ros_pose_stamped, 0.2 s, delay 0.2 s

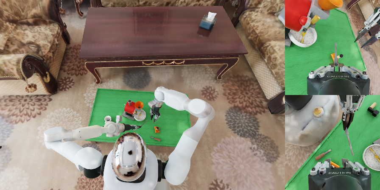R 407 -113 409, -33 11 -94, 74 65 -19, 33. L 354 -8 371, 32 -70 -64, -26 -71 65, 10. Camera -85 -34 1651, 51 2 -86, 8 -100 2
right_pose: {position: {x: 0.4067, y: -0.1126, z: 0.4091}, orientation: {x: -0.418, y: -0.891, z: 0.022, w: 0.178}}
right_gripper: {position: 0.0329}
left_pose: {position: {x: 0.3544, y: -0.0084, z: 0.3708}, orientation: {x: 0.904, y: -0.059, z: 0.199, w: 0.375}}
left_gripper: {position: 0.0104}

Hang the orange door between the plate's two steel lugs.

right_pose: {position: {x: 0.4042, y: -0.1355, z: 0.3846}, orientation: {x: -0.493, y: -0.862, z: 0.015, w: 0.117}}
right_gripper: {position: 0.0344}
left_pose: {position: {x: 0.3610, y: 0.0291, z: 0.3463}, orientation: {x: 0.877, y: -0.015, z: 0.277, w: 0.392}}
left_gripper: {position: 0.0000}
